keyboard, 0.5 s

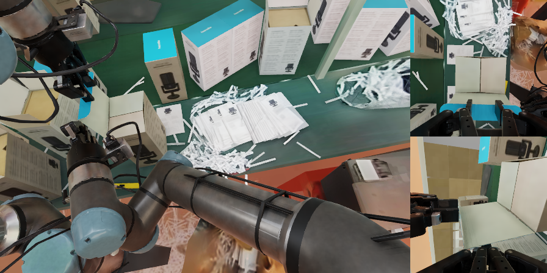R -344 444 281, -48 25 84, 12 97 -22, 1. L -314 394 345, 0 100 0, 17 0 -99, 41. Camera 749, -8 88 46, 100 9 0

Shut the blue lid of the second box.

R> d1 r2
